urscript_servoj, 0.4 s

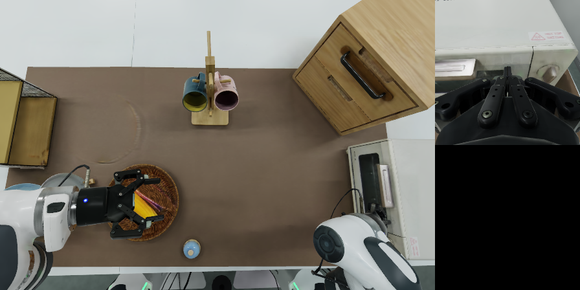R joints 25 -25 -11 -156 -58 96 137, 336 -515 167, -1 -85 -52, -100 3 -4, 0. L joints -21 -23 12 -138 -66 111 84, 431 145 303, 5 -90 -42, -89 -23 38, 87. Camera 486 14 758, 16 -1 -99, -1 -100 1
servoj([0.4421, -0.4364, -0.1872, -2.7180, -1.0168, 1.6669, 2.3830]) # right
rq_move(254) # right
servoj([-0.3720, -0.3947, 0.2035, -2.4155, -1.1474, 1.9458, 1.4602]) # left
rq_move(0) # left

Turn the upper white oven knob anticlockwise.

servoj([0.5038, -0.2469, -0.0281, -2.6948, -0.8762, 1.4410, 2.7423]) # right
rq_move(150) # right
rq_move(1) # left
